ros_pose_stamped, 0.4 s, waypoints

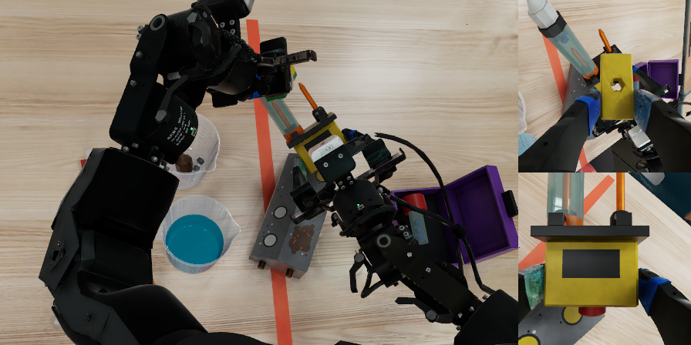R 358 -60 87, 88 18 -45, 38 -82 43, 66. L 384 28 209, 23 -63 -74, -13 -77 62, 26. Camera 1 202 865, 37 -20 -91, -8 -98 18
right_pose: {position: {x: 0.3578, y: -0.0602, z: 0.0871}, orientation: {x: 0.800, y: 0.291, z: 0.519, w: 0.079}}
right_gripper: {position: 0.0665}
left_pose: {position: {x: 0.3835, y: 0.0278, z: 0.2094}, orientation: {x: 0.933, y: -0.022, z: 0.130, w: 0.336}}
left_gripper: {position: 0.0257}

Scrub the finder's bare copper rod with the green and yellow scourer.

right_pose: {position: {x: 0.3504, y: -0.1180, z: 0.1063}, orientation: {x: 0.853, y: 0.238, z: 0.461, w: 0.065}}
right_gripper: {position: 0.0260}
left_pose: {position: {x: 0.3399, y: 0.0030, z: 0.1951}, orientation: {x: 0.915, y: -0.114, z: 0.150, w: 0.356}}
left_gripper: {position: 0.0000}
